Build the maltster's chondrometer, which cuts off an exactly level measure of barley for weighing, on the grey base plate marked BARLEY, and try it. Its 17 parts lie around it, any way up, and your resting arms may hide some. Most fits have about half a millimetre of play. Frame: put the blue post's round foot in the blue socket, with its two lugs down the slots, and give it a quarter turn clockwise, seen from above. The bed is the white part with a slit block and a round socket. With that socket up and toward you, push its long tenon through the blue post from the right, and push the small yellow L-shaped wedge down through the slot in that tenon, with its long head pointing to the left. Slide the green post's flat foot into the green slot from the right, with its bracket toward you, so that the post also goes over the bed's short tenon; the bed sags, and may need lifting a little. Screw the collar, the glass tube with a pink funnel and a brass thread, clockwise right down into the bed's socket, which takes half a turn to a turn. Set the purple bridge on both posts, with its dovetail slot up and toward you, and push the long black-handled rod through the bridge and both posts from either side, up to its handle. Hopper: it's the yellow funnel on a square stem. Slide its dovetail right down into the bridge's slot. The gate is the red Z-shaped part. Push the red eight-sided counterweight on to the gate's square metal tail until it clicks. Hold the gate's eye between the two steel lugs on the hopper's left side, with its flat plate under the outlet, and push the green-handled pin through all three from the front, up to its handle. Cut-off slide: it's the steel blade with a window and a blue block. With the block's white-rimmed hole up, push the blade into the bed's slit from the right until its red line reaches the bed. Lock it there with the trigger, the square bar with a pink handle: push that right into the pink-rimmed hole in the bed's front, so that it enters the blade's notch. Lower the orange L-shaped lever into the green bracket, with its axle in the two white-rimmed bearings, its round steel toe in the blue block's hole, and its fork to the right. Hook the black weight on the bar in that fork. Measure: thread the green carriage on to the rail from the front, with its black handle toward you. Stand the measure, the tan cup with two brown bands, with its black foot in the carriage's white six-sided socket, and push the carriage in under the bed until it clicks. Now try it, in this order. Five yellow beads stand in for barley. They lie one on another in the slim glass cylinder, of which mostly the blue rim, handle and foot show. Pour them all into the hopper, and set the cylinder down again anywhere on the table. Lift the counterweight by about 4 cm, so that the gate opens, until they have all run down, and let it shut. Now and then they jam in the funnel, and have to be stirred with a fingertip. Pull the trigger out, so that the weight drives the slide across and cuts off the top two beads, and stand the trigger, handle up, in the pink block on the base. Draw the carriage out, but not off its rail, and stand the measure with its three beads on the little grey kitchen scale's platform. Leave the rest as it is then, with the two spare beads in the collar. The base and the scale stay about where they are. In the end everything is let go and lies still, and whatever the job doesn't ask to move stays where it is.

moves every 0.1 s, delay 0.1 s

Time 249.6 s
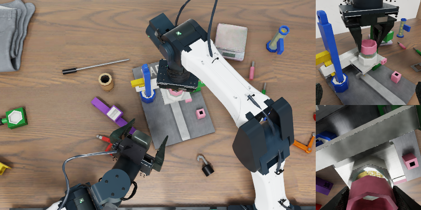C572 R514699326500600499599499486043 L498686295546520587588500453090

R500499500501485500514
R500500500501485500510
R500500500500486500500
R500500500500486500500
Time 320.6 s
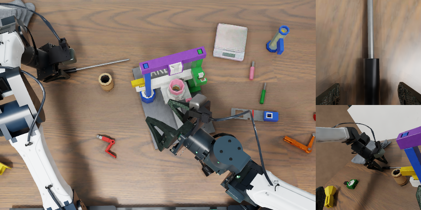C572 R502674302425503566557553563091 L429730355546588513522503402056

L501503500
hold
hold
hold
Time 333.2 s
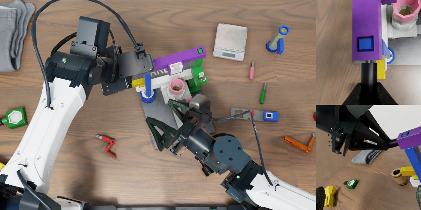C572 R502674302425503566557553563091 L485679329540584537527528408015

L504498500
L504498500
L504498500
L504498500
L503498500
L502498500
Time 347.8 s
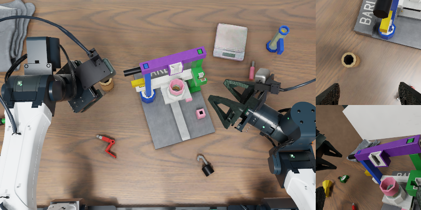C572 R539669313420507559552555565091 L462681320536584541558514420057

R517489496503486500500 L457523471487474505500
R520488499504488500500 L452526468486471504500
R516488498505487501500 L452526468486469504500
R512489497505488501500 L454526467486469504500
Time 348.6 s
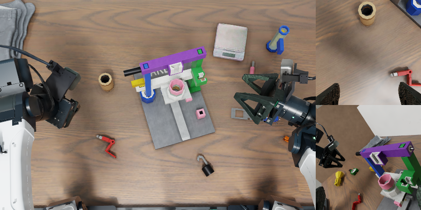C572 R549666314411503546540556573091 L443689310519590540590500457057

R500493500504498499500 L459524463486469503500
R501494501503498499500 L460524463486469503500
R501495501 L460524462486469502500
R501496502 L461524461486469502500
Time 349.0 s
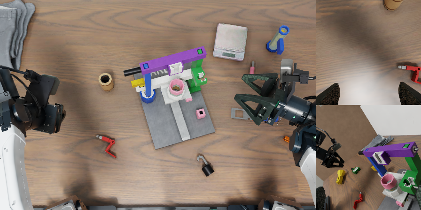C572 R549665314410503544539554575091 L431693304510592537599495486057

R500498501 L462524461486469502500
L464524460485469502500
L464524460485469501500
L464524460485469501500
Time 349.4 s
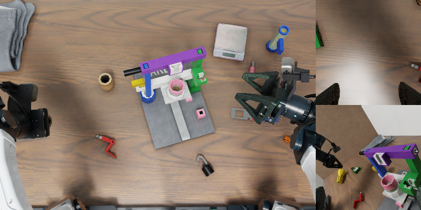C572 R549665314410503544538553576091 L422696299502594534599493514057

L465526460485469500500
L466527460485469500500
L466526459485469499500
L467526458484469499500
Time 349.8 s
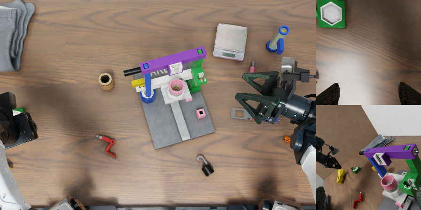C572 R549665314410503544538553576091 L413699294497596529592491538057

L468526458485469499500
L468524458485469499500
L469523457485469499500
L469523456485470498500
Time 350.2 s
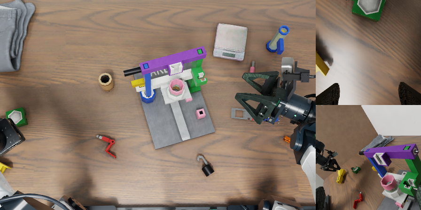C572 R549665314410503544538553575091 L402705288494598521575490566057

L469520458485471499500
L477514464487478500500
L478510468488481502500
L479508469489482502500
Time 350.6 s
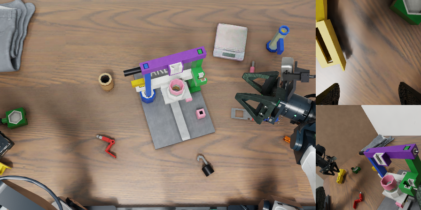C572 R549665314410503544538553575091 L397709283495599515562492578057

L479509469489482502500
L483510470489485501500
L486510472489487502500
L488510473490489502500
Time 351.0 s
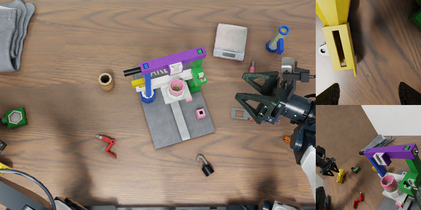C572 R549665314410503544538553575091 L392711281494599512551493585057

L491508473490491502500
L494510473490493501500
L495512474490494501500
L497514474490494500500
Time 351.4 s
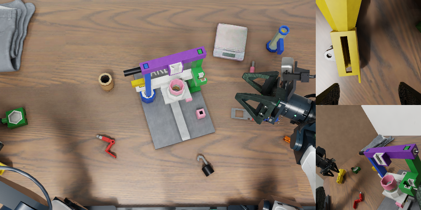C572 R549665314410503544538553575091 L390712281492599512548493587057

L499513473489494500500
L501511473489495499500
L502510472489495499500
L503509473489496500500
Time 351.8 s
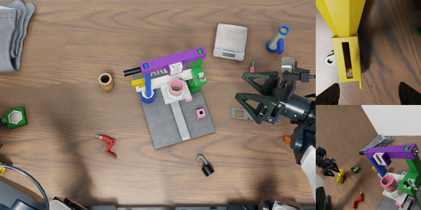C572 R549665314410503544538553575091 L389713281492599512547493588057

L502509473490496500500
L503509473490496500500
L503508476491496500500
L502504483493498500500
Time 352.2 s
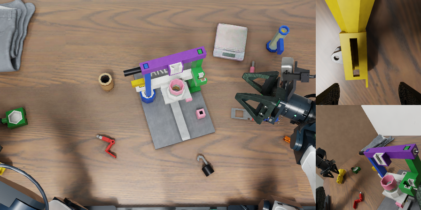C572 R549665314410503544538553575091 L389715276492600506545498589057

L501501489495499500500
L500500494
L501500497
hold
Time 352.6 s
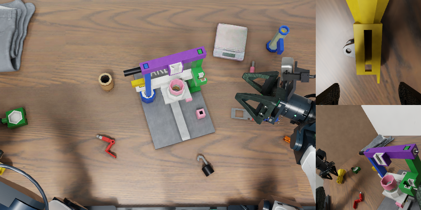C572 R549665314410503544538553575091 L389716274492600502544502590057

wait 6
L500499501
hold
L499508502
L499517502
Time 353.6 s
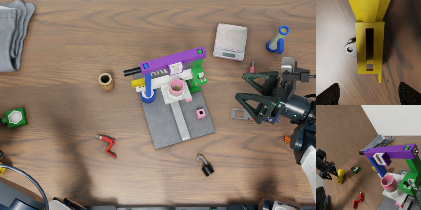C572 R549665314410503544538553575091 L389716274492600502544502590057

L499523502
L500524501
L501521500499501497500
L501519500
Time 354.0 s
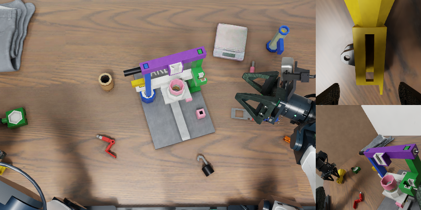C572 R549665314410503544538553575091 L389721274490599503544502590057

L500517501
L501517501
L501517500
L501516500
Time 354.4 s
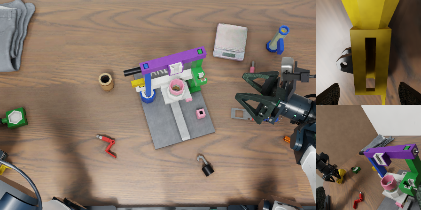C572 R549665314410503544538553575091 L388724274490599503544502590057

L501515500
L501513501
L501513501
L501511501
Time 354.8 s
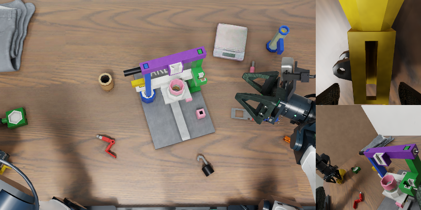C572 R549665314410503544538553575091 L388726274490599503544502590057

L502510500
L501508500
L501508501
L501508501
L501508501
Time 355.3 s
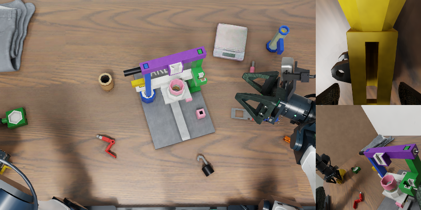C572 R549665314410503544538553575091 L388727274491600503544502590057

L501506501
L501503501
hold
hold
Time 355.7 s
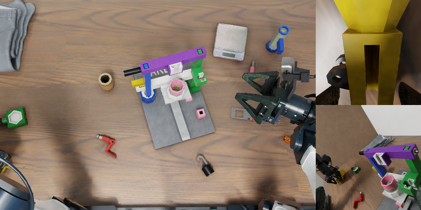C572 R549665314410503544538553575091 L388729274492600502544502590057

hold
L501500501500500500460
L500500501500500500460
L500500501500500500464
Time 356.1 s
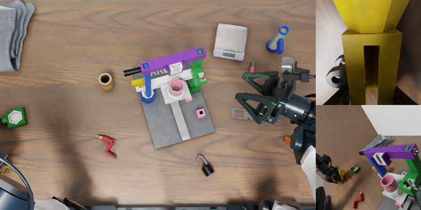C572 R549665314410503544538553575091 L388729274492600502544502590030

L500500500500499500471
L500500500500499500471
L500500500500499500471
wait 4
L502486502500501501490
L505473504500503503490
L510465509500508507490
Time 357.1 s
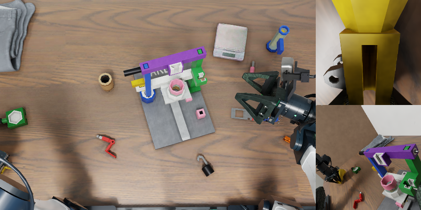C572 R549665314410503544538553575091 L392727274495600501546502589030

L509461517501512513490
L512464521502516517490
L519471517501517518490
L524477514500518518490
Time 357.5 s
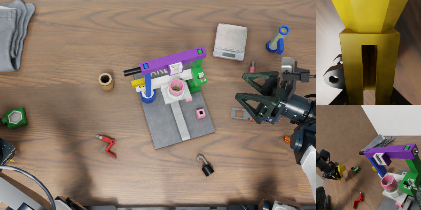C572 R549665314410503544538553575091 L397718280484599506558505581030

L522477514501518519490
L520476515502518520490
L520476515503518520490
L520476515504518519490
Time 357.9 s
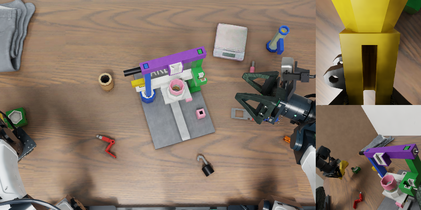C572 R549665314410503544538553575091 L407713286471595514574513566030

L520476515505518519490
L520475515507518519490
L521475514507518518490
L522474514508517518490
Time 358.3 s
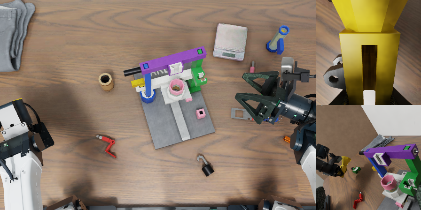C572 R549665314410503544538553575091 L417708292462588529585521549030

L522474515510517517490
L523473515511516517490
L524473514512516516490
L525473514513516515490
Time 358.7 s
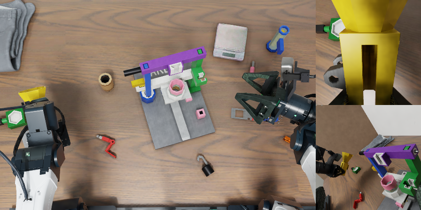C572 R549665314410503544538553575091 L428701299460578547591528531030

L526472513515515514490
L527472513516514513490
L528472512516513512490
L516479508512507510490
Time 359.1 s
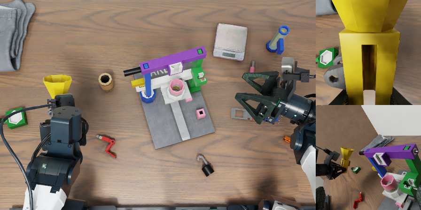C572 R549665314410503544538553575091 L442694305466564569593532516030

L516479507512506509490
L520477508515507508490
L520477507514507507490
L520478506514505506490
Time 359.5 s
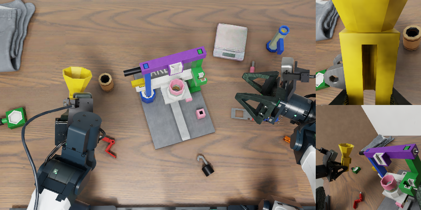C572 R549665314410503544538553575091 L450690308472555579594534509030

L524478508515505505490
L524478508515505504490
L524481506514503504490
L526481506514502503490
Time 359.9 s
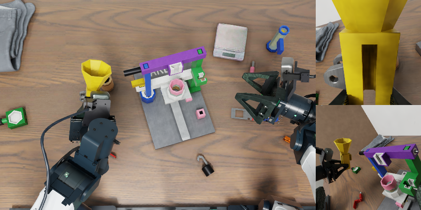C572 R549665314410503544538553575091 L462685312481541589594532505030

L529481507514501502490
L529482506514499501490
L529483506513498500490
L529483505513497499490
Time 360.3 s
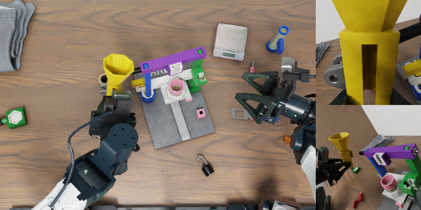C572 R549665314410503544538553575091 L476680315489528595596528503030

L516486503510496500490
L517485504509494499490
L523482507510493497490
L533480509512494495490
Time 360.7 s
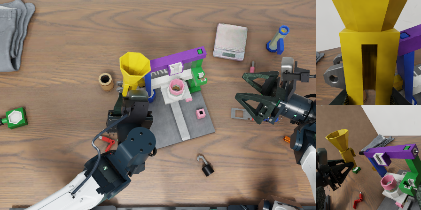C572 R549665314410503544538553575091 L486680317489519597596526506030

L523476507510494495490
L522477507509492495490
L527476509510491493490
L535477512511490491490
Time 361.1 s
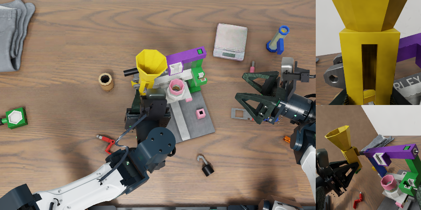C572 R549665314410503544538553575091 L496677320487511599598518511030

L535481512510489492490
L532484512508488492490
L525486509506489494490
L520487508506489494490
